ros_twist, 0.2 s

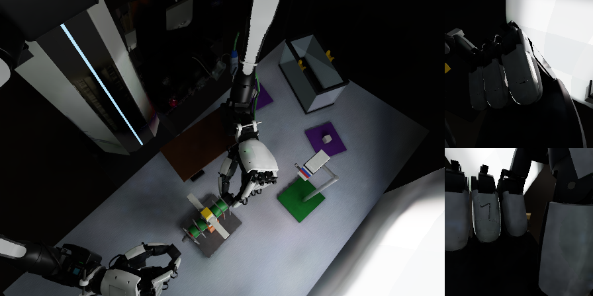R 461 -136 169, -10 99 1, -91 -9 -41, 27, tips 39 94 67, 40 42 72, 23 74 8, 39 72 -5, 53 72 -17. L 450 51 174, 8 -99 -7, 89 4 46, 26, tips 31 -98 71, 31 -45 74, 19 -74 9, 32 -73 -5, 47 -73 -20. Camera 541 -50 857, -27 23 -93, 65 76 0

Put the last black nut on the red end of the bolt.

right_twist: {linear: {x: 0.003, y: 0.023, z: 0.007}, angular: {x: 0.09, y: 0.05, z: 0.00}}
right_gripper: {position: 0.000}
right_thumb: {thumb_x: 0.000, thumb_y: 0.000, thumb_z: 0.000}
right_index: {index_x: 0.000, index_y: 0.000, index_z: 0.000}
right_middle: {middle_x: 0.000, middle_y: 0.000, middle_z: 0.000}
right_ring: {ring_x: 0.000, ring_y: 0.000, ring_z: 0.000}
right_little: {little_x: 0.000, little_y: 0.000, little_z: 0.000}
left_twist: {linear: {x: 0.000, y: 0.000, z: 0.000}, angular: {x: 0.00, y: 0.00, z: 0.00}}
left_gripper: {position: 0.012}
left_thumb: {thumb_x: 0.000, thumb_y: 0.000, thumb_z: 0.000}
left_index: {index_x: 0.000, index_y: 0.000, index_z: 0.000}
left_middle: {middle_x: 0.000, middle_y: 0.000, middle_z: 0.000}
left_ring: {ring_x: 0.000, ring_y: 0.000, ring_z: 0.000}
left_little: {little_x: 0.000, little_y: 0.000, little_z: 0.000}
